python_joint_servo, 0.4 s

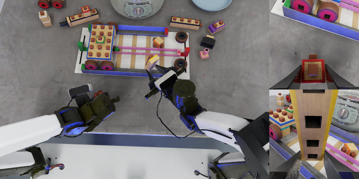R joints 34 88 24 51 -1 -6, 335 -72 111, 78 57 -26, 61 -79 11, 31. L joints -58 77 40 -26 -35 -66, 236 110 75, 65 -1 -76, 23 -95 21, 31. Camera -2 -28 795, 35 2 -94, 3 -100 -1
right.servo_j([0.585, 1.529, 0.415, 0.885, -0.011, -0.101])
right.gripper.move(0.031)
left.servo_j([-1.005, 1.336, 0.706, -0.462, -0.603, -1.150])
left.gripper.move(0.031)

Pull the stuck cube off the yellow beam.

right.gripper.move(0.000)
left.servo_j([-1.126, 1.520, 0.778, -0.740, -0.776, -1.509])
left.gripper.move(0.000)
